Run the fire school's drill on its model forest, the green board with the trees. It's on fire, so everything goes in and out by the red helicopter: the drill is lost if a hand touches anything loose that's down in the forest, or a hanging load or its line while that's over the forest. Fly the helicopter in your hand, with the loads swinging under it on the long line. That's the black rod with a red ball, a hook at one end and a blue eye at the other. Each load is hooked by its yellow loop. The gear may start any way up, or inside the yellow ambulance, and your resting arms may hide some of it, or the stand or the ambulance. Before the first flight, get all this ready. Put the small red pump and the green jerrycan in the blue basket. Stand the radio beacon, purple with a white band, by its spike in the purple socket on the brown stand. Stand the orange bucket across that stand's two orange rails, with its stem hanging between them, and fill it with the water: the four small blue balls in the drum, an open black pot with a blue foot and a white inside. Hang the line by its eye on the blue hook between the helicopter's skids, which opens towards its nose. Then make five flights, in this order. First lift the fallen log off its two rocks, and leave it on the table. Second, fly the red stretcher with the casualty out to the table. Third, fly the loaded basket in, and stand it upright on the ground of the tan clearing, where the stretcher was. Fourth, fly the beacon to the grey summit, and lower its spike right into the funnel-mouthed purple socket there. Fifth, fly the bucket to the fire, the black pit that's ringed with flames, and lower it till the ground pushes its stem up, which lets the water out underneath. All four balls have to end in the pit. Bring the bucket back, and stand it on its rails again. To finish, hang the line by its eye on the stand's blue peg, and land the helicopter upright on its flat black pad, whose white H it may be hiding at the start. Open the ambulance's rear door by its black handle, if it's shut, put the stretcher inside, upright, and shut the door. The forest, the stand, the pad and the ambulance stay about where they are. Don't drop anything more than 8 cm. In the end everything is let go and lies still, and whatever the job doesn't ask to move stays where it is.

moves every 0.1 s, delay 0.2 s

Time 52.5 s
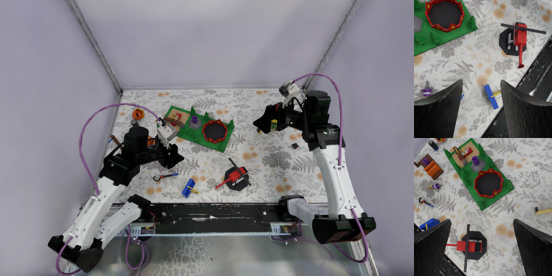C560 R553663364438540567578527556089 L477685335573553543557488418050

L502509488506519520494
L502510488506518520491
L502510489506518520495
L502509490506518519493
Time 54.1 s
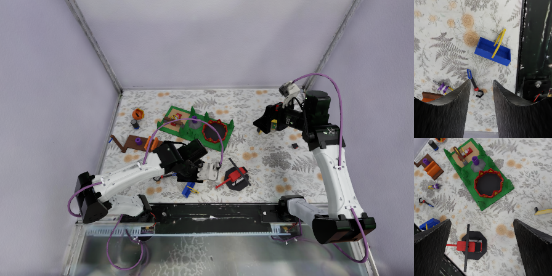C560 R553663364438540567578527556089 L482710321526596505485509402031

L501509493503517519500
L501509493503516518500
L500508494503515516500
L499504497502511512500
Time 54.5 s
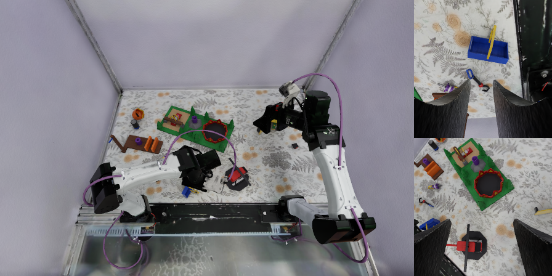C560 R553663364438540567578527556089 L484716318507600503466505406031

L498502499502508508500
L499499500501506505500
L499500500501505504500
L499502499501505504500
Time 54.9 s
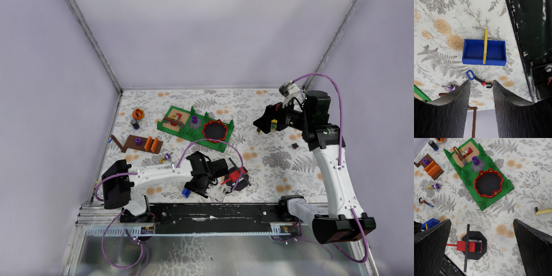C560 R553663364438540567578527556089 L484721317495600504456502410031

L499501499500504504500
L499503499500503503500
L498504500500503502500
L498503500
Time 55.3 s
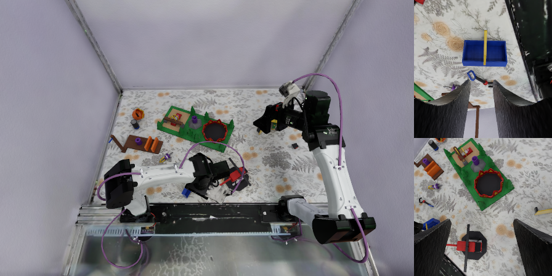C560 R553663364438540567578527556089 L484722317493600504454501411031

L497502499
L496501499500502503500
L495500499500502503500
L495500498500502503500
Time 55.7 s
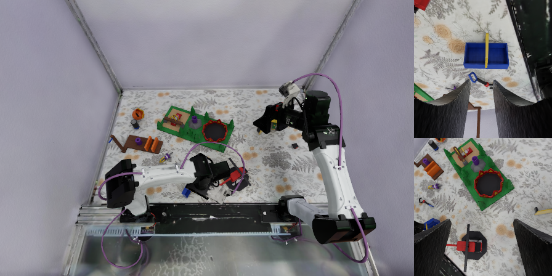C560 R553663364438540567578527556089 L485723317494600505453501412031

L495500498500502503500
L495500498
L495500498
L495500498
L495500498
L495500498
L495500498
L495500499
L495500499
L495500499
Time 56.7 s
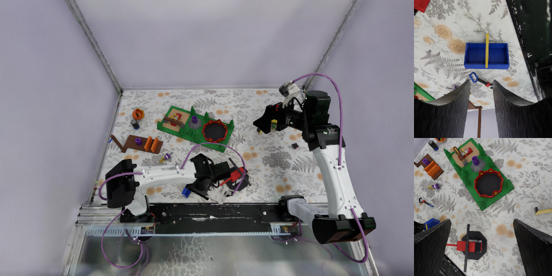C560 R553663364438540567578527556089 L485723317493600506452502412031

L495500499
L495500499
L496500499
L496500499
L497500499
L497500499
L497500499
L497500499
L497500499
L497499499
L498499499
hold
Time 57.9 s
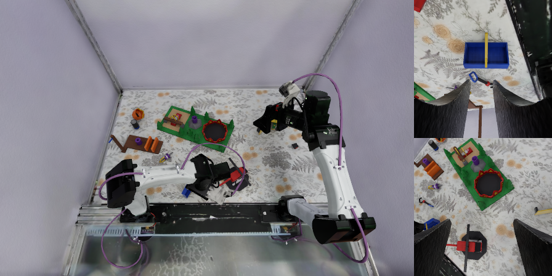C560 R553663364438540567578527556089 L484723317492600505452501413031

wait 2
L500503500499499499500
L500506499
L499514498497499498500
L500519498496499497500
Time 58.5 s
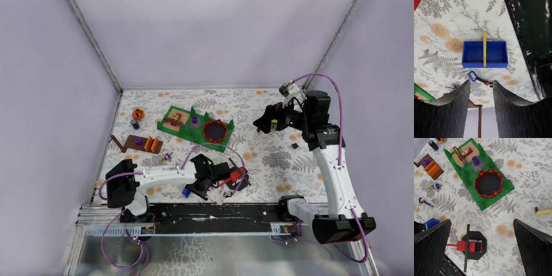C560 R553663364438540567578527556089 L483723317491599505451500413031

L504515499497499496500
L508515499497499495500
L510514501498499494500
L508515501498499495500
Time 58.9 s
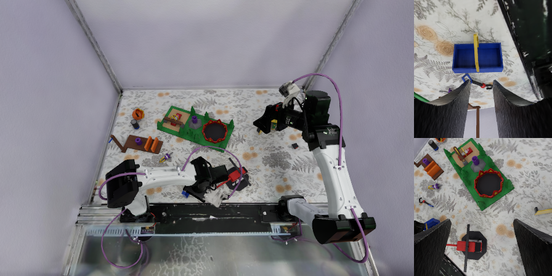C560 R553663364438540567578527556089 L481728316489599503451497413031

L507514501498499496500
L508512501498499495500
L508511502498499495500
L507511501498498496500
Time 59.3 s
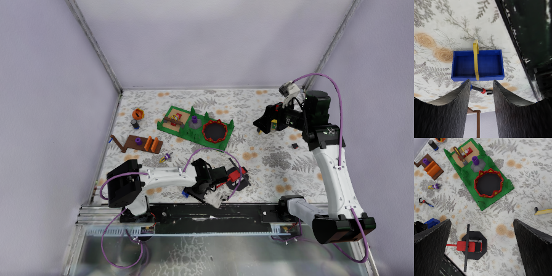C560 R553663364438540567578527556089 L481732316489599503451497413031

L508510502498498496500
L507510502499498496500
L507508501499498496500
L506505501499498496500
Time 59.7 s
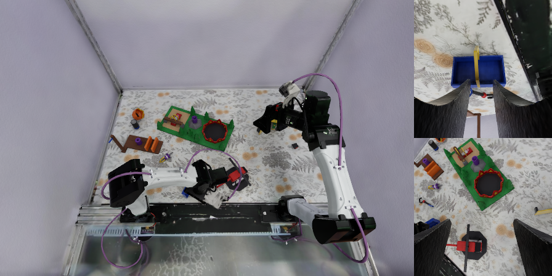C560 R553663364438540567578527556089 L481734316490599502450497413031

L507502501499498496500
L506502501498498496500
L506502501498498497500
L506502501498498497500
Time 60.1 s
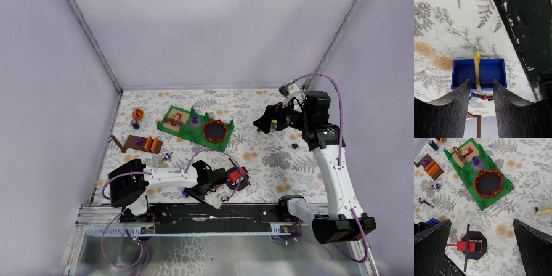C560 R553663364438540567578527556089 L481735316490599503450498413031

L506502501498498497500
L506501501499498496500
L506501501499498496500
L505501501499499497500
L504500501499499497500
